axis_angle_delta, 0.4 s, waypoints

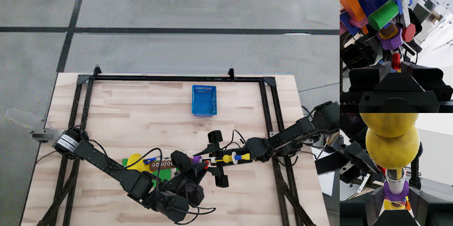R -110 -65 249, -18 97 16, 96 14 23, 36. L -136 -79 290, 57 -78 -24, 61 22 76, 16. Camera -296 25 1045, 42 0 -91, 1 -100 0

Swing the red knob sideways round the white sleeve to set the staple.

right position: 0.0 0.0 0.0; rotation: -0.90 -0.41 0.11 0.1; gripper: 3.1
left position: -0.2 -0.2 -0.1; rotation: 0.00 -0.79 0.61 4.9; gripper: 1.2
